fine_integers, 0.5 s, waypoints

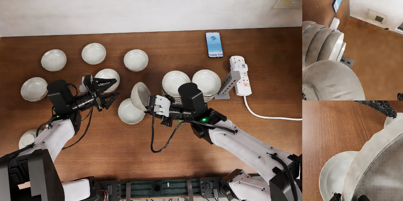R 273 36 157, 23 86 -45, 97 -19 13, 11. L 356 155 180, 50 -84 -19, 35 0 94, 65. Camera 66 24 793, 36 0 -93, -4 -100 -1
27280,3626,15672,-16965,-15149,-11703,1062,35623,15497,18032,16086,7198,1670,6522

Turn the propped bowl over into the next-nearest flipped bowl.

28018,5628,15095,-15265,-25092,-9698,0,46984,24694,14503,18736,13906,3677,6425
